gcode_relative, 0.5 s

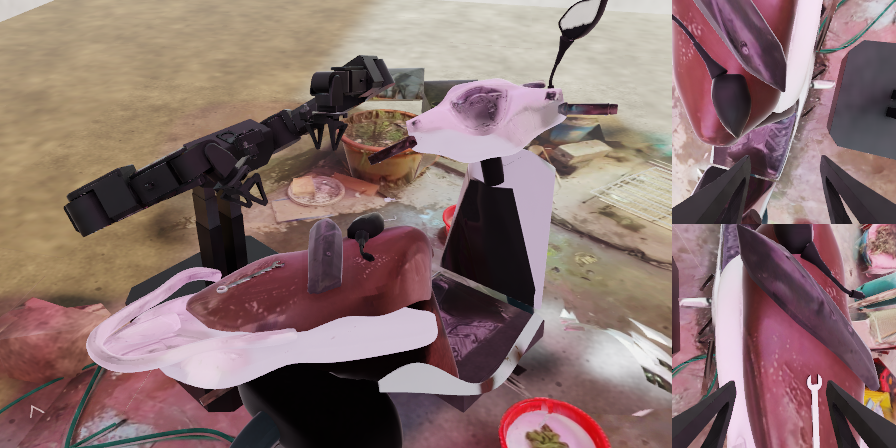R 496 -212 969, 45 43 -78, 87 -2 49, 71. L 449 83 998, 25 -26 -93, -96 -17 -21, 54. Base. Camera 1504 -973 1757, -57 59 -56, 72 69 0

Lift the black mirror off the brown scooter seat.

T1 G91 G1 X0.0 Y0.0 Z0.0 A0.0 B0.0 C0.0 S71.3
T2 G91 G1 X0.0 Y0.0 Z0.0 A0.0 B0.0 C0.0 S54.3
M100 (base) 13.6 -12.9 -1.3
